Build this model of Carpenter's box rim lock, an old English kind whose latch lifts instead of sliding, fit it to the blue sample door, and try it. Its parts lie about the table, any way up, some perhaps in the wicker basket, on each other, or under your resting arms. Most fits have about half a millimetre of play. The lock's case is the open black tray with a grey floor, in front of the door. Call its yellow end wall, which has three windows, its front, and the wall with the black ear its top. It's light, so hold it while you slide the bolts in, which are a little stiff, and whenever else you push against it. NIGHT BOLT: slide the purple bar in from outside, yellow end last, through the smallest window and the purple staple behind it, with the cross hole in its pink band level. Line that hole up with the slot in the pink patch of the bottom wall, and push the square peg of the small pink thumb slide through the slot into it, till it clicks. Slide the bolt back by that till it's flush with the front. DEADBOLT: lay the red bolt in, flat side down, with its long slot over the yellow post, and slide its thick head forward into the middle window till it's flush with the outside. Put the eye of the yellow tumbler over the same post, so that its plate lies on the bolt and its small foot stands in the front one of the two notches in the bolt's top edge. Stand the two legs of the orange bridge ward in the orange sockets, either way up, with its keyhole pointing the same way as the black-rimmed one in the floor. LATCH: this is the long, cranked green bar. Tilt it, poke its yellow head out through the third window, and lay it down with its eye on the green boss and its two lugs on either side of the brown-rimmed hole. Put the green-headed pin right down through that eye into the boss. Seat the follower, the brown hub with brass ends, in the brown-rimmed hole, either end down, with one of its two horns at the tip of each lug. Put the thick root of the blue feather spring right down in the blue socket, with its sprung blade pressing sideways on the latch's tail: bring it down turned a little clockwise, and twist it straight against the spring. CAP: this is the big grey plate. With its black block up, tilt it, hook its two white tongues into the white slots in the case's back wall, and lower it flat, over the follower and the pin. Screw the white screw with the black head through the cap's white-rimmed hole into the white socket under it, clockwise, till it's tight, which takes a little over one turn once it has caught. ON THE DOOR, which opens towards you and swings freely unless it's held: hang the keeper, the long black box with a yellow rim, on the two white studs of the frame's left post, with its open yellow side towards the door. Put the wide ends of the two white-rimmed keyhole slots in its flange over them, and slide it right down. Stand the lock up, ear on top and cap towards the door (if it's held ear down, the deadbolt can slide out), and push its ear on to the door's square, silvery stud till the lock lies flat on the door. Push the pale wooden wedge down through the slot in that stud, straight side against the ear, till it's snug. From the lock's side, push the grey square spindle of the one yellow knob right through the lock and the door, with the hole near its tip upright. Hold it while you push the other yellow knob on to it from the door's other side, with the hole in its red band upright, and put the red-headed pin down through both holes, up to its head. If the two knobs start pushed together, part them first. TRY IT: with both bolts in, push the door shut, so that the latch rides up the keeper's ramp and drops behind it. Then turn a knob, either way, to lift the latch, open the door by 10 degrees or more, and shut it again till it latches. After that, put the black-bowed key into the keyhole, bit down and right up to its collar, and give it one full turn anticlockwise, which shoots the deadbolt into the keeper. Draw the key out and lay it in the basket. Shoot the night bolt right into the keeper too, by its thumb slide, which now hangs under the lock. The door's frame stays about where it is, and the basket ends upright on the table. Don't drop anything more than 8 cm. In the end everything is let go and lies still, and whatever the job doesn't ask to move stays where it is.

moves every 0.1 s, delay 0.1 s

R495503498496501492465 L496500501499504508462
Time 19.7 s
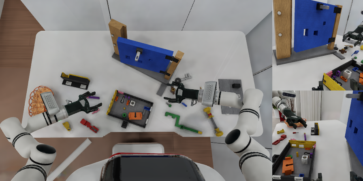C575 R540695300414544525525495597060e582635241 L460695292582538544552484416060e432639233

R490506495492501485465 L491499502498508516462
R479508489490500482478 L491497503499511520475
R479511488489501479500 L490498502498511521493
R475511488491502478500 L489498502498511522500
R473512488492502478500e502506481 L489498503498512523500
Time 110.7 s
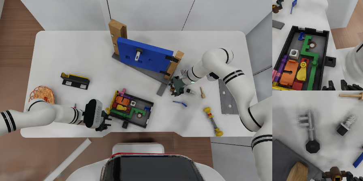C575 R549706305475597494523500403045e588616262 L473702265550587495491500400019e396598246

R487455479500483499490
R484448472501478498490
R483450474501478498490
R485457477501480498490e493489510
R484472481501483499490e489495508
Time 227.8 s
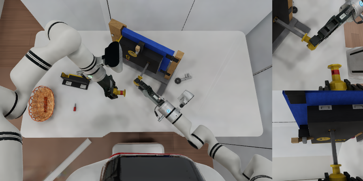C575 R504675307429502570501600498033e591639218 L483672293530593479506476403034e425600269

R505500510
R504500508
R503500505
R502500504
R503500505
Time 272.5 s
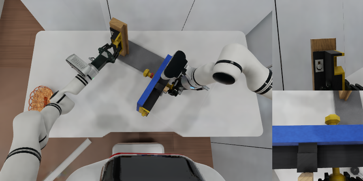C575 R542675299482598512552499585033e603592263 L482676349563509577577498437029e429628251

Le507502501
Le506501501
Le506501501
Le506501501
L500503499e504501500
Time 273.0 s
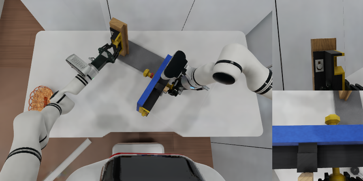C575 R542675299482598512552499585033e603592263 L482676349563509577577498437029e430628251

L500504499e503501500
L501501500499500500490
L502499500
L501499500
L502500500500500500490
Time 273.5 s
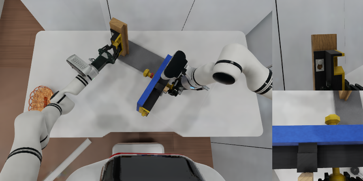C575 R542675299482598512552499585033e603592263 L482678349563511577578498437029e430628252

Le494499499
hold
hold
hold
L501500499500500500518
L501500499500500500518
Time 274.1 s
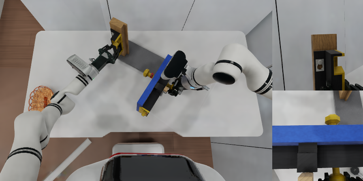C575 R542675299482598512552499585033e603592263 L482678349562511577578498437029e430628251

L500499499500500500515
L498497501
L497497502
L499498501
L501498501
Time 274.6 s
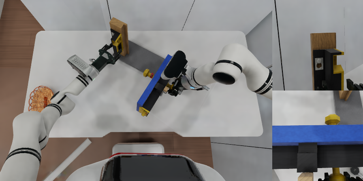C575 R542675299482598512552499585033e603592264 L483679349563512577578498437045e428628251

R492500500500509500490 L491498489
R484500500500518500490 L482497478
R478500503501519500490 L466500470
R478499505501519499490 L460501466
R478499507501520499490 L464502468
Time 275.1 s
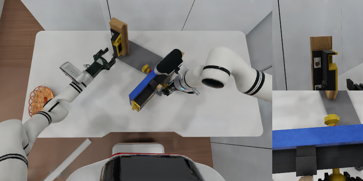C575 R536675299486598515574500568034e597594267 L475677339563511577578498437045e417626244

R478500509501520500490 L470502471
R479500511501520500490 L485500483
R480500512501521500490 L495501495
R481500514502521500490
R482499515502520499490
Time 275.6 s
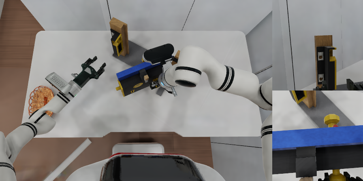C575 R526675303493598519595501532034e582595273 L465677331562511578578498438045e408624237

R484499516501520499490
R485499517501521500490
R486499519501522500490
R488499520501522499490
R490499520501521499490
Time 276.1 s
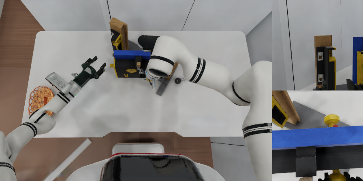C575 R518675311501598520600501492034e567595276 L465677331562511577578498437046e408624237

R491499520501520499490e467501496
R494499516502516499490e474501496
R496500512502511499490
R497499511501509500490
R497499511501510500490
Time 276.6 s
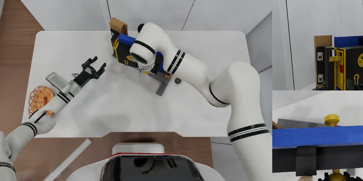C575 R515675319508598519593500462034e553594275 L465677331562511577578498437046e408624237

R498499511501510500490
R498499511501509500490
R499499509501505500490
R500499505
R500499502
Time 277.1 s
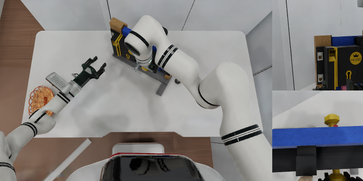C575 R515675322510598518587500450034e546592274 L465677331562511577578498437046e408624237

R500499502
R500499502
R500499502
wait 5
R500500501504500506490
R500500500508500513490
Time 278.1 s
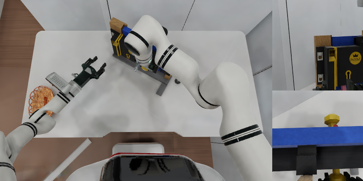C575 R514675322509598520587502450034e549593273 L465677331562511577578498437046e408624237

R501500501508500518490
R501501502509500519490
R501501502509500518490
R501501502509500518490
R501501502508500516490
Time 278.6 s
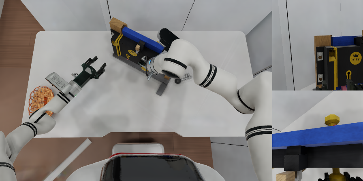C575 R514675322481591536581535454033e577605271 L465677331562511577578498437046e408624237

R501501501507500515490
R501501495504495509490e525516481
R502501490501489503490e517505489
R502500487499488500490
R503500487499488500490
